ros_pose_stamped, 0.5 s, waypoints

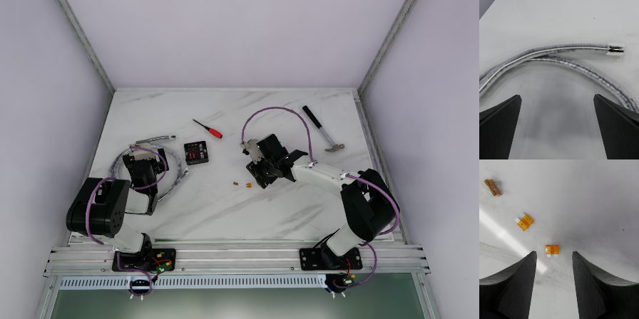R 275 -89 50, 36 36 -86, 72 -70 1, 42. L 356 335 63, 94 26 -21, 25 -97 -6, 84. Camera -169 5 945, 50 -1 -86, -1 -100 1
right_pose: {position: {x: 0.2753, y: -0.0893, z: 0.0500}, orientation: {x: -0.888, y: -0.377, z: -0.246, w: 0.099}}
right_gripper: {position: 0.0418}
left_pose: {position: {x: 0.3562, y: 0.3352, z: 0.0634}, orientation: {x: -0.773, y: -0.083, z: -0.621, w: 0.102}}
left_gripper: {position: 0.0842}

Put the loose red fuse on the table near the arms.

right_pose: {position: {x: 0.3471, y: -0.0964, z: 0.1105}, orientation: {x: -0.887, y: -0.370, z: -0.260, w: 0.096}}
right_gripper: {position: 0.0423}
left_pose: {position: {x: 0.3563, y: 0.3352, z: 0.0636}, orientation: {x: -0.773, y: -0.083, z: -0.621, w: 0.102}}
